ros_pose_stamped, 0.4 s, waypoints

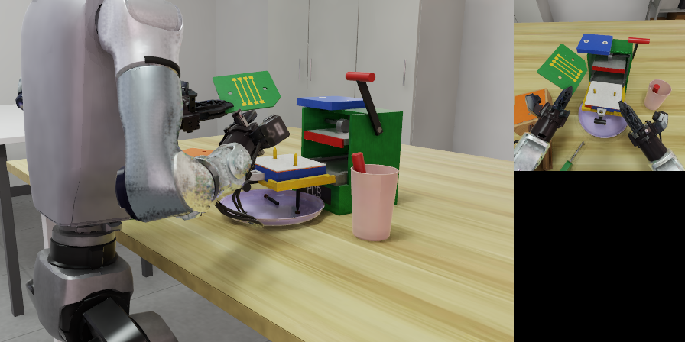R 254 -28 182, 79 54 28, -45 21 87, 28. L 296 115 193, 93 -36 11, 30 51 -81, 3. Camera -265 -676 291, 61 76 -22, 78 -62 0
right_pose: {position: {x: 0.2542, y: -0.0280, z: 0.1820}, orientation: {x: 0.155, y: 0.579, z: 0.608, w: 0.520}}
right_gripper: {position: 0.0282}
left_pose: {position: {x: 0.2959, y: 0.1149, z: 0.1935}, orientation: {x: -0.188, y: 0.641, z: -0.456, w: 0.588}}
left_gripper: {position: 0.0028}

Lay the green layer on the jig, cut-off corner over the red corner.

right_pose: {position: {x: 0.2649, y: -0.0077, z: 0.1923}, orientation: {x: 0.232, y: 0.550, z: 0.663, w: 0.451}}
right_gripper: {position: 0.0285}
left_pose: {position: {x: 0.2827, y: 0.0720, z: 0.1939}, orientation: {x: -0.251, y: 0.564, z: -0.579, w: 0.532}}
left_gripper: {position: 0.0000}
